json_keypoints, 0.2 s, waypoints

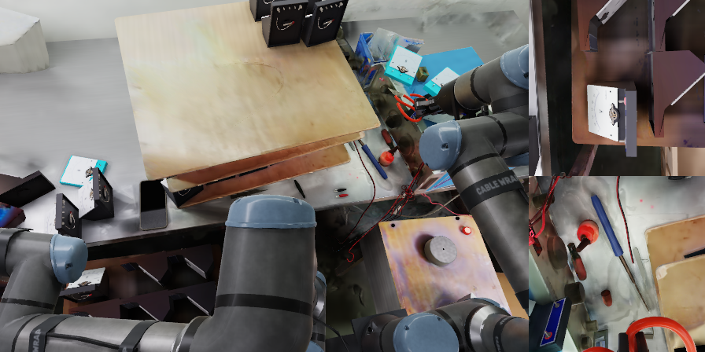R 491 -264 352, 39 -1 -92, 10 99 3, 7. L 300 648 142, 4 0 -100, -100 0 -4, 87. Camera 53 278 1027, 43 -16 -89, -19 -98 9
{"right": {"points": [443.8, -261.9, 461.9, 489.7, -277.2, 351.2, 492.6, -249.9, 352.0]}, "left": {"points": [294.9, 647.2, 261.9, 246.3, 647.8, 139.8, 353.2, 647.6, 144.2]}}

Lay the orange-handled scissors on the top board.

{"right": {"points": [441.2, -250.9, 501.2, 489.4, -262.2, 391.4, 490.0, -242.1, 391.5]}, "left": {"points": [294.9, 647.3, 261.6, 246.1, 647.8, 139.5, 353.5, 647.5, 143.9]}}
